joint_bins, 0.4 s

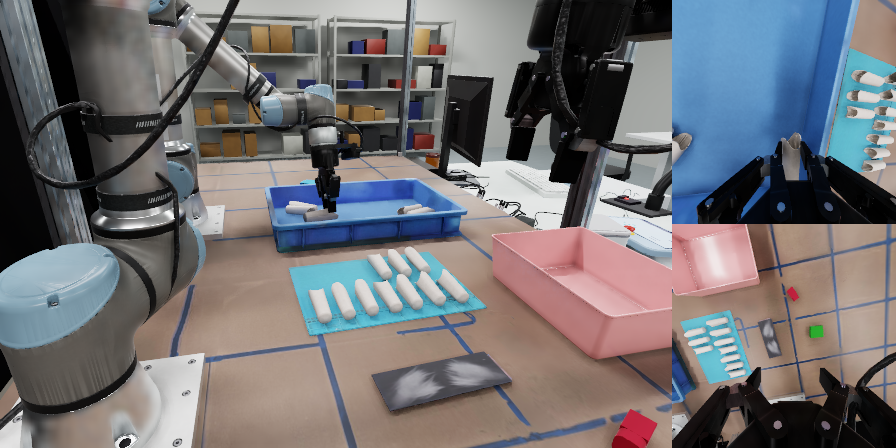R joints 65 -89 86 -83 -91 -13, 496 -461 350, -7 1 -100, -21 -98 0, 87. L joints -86 -91 -131 -46 74 -7, 418 195 86, 4 -27 -96, 17 -95 28, 30. Camera 213 -791 448, 20 90 -37, 98 -22 1

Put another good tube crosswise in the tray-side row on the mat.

128 128 128 128 128 128 254 100 141 147 117 135 47 0
